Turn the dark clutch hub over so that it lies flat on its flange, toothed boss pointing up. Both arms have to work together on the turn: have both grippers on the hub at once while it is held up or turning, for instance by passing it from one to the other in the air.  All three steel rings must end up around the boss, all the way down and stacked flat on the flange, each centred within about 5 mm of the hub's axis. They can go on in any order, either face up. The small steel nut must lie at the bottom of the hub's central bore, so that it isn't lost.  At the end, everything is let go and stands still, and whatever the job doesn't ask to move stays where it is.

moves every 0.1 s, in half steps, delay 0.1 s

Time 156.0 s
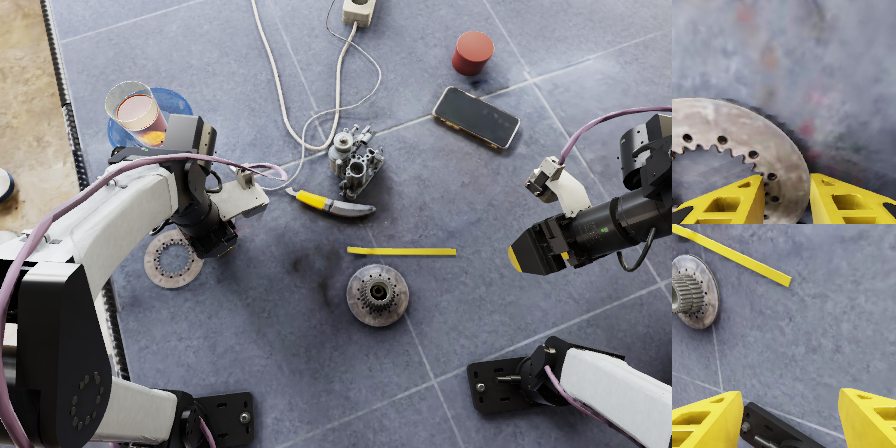C572 R562649284454589494582545535049 L448675298500600500560500420022

L498512500500500502495
L498512500500500502495
L498512500500500502506
L498512500
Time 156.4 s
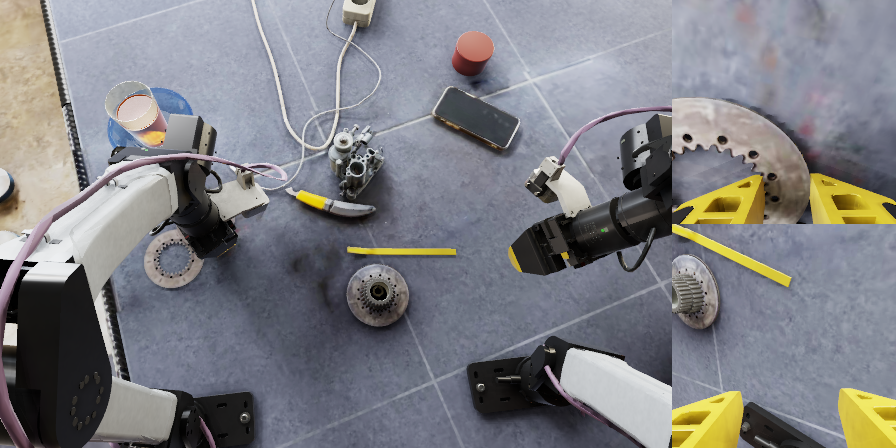C572 R562649284454589494582545535049 L448675298500600500560500420022

L498512500
L500512500
L500512500
L500502500
L500494500
L500470500
L500446504
L504420502
L510400503
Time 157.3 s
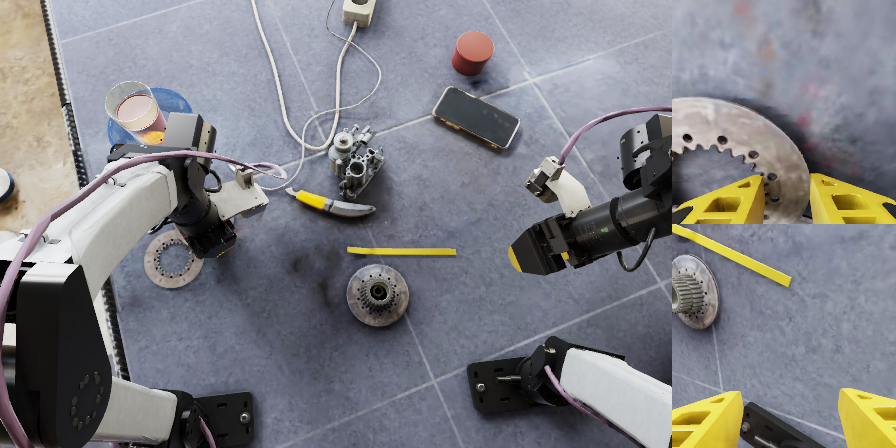C572 R562649284454589494582545535049 L447672298499600498560499420022

L526406491504500498500
L539420478
L562446463496502498500
L572462458494500496500
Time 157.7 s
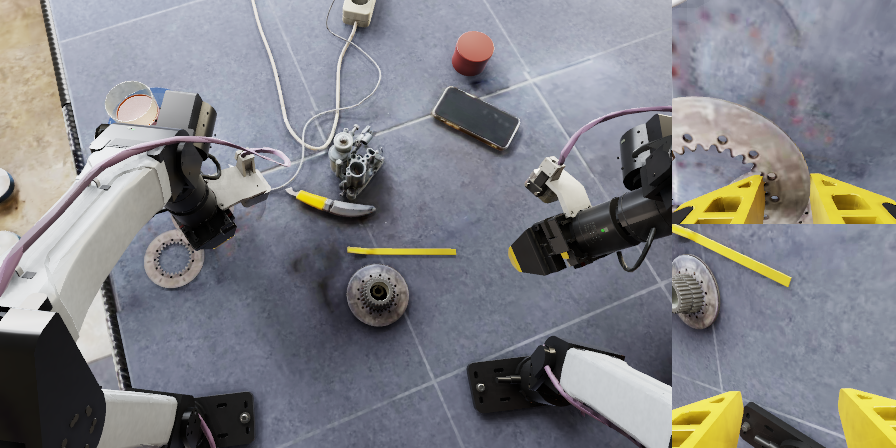C572 R562649284454589494582545535049 L452662296499600499557500418022

L580470458496498496500
L584470462498496494500
L588472463498494492500
L588474461499492490500
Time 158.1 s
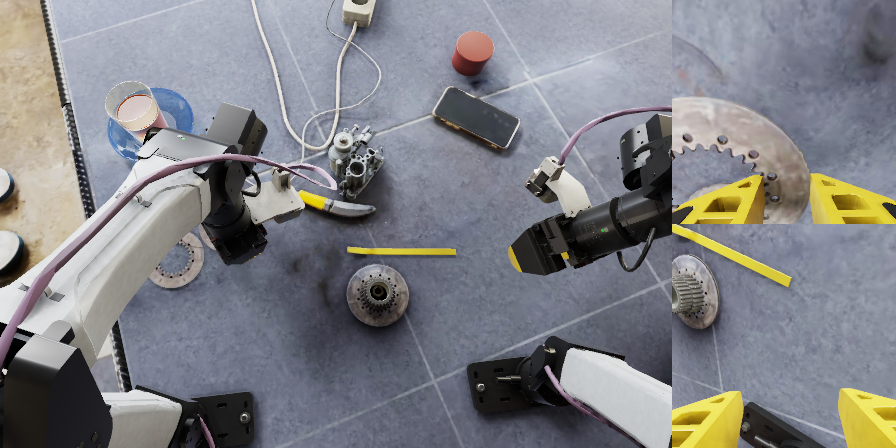C572 R562649284454589494582545535049 L465661290499600495554496416022

L588474461499492490500
L590472463499492490500
L590472463499492490500
L592472465499492490500
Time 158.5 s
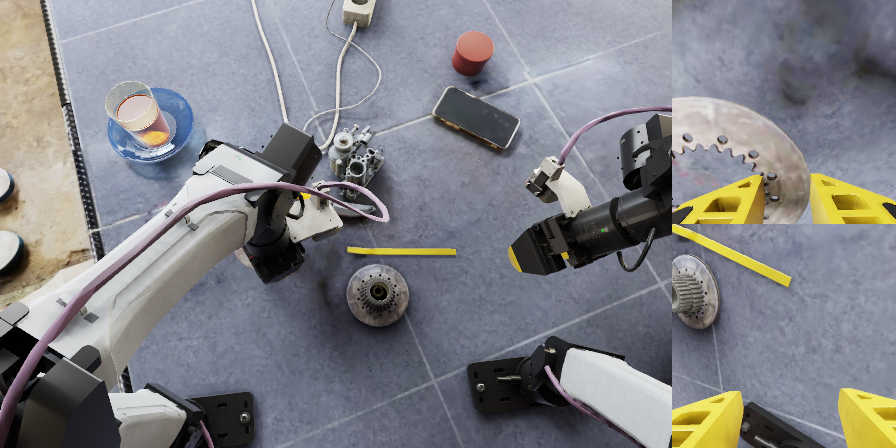C572 R562649284454589494582545535049 L478660284501600493552494415022

L590478463497492490500
L590482463492492492500
L590486461492494494500
L590486461492494494500
